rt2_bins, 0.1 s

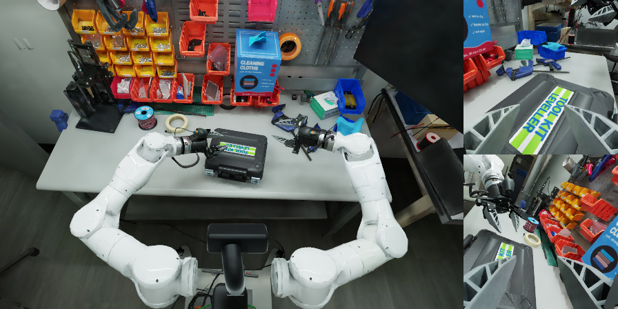R 532 -169 263, 39 90 -20, 84 -25 49, 46. L 539 45 173, 36 -87 -34, -93 -38 -3, 49. Camera -119 22 1061, 56 -1 -83, 1 -100 2

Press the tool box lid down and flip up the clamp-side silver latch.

0 123 128 123 127 131 128 116 128 127 129 128 127 128 103
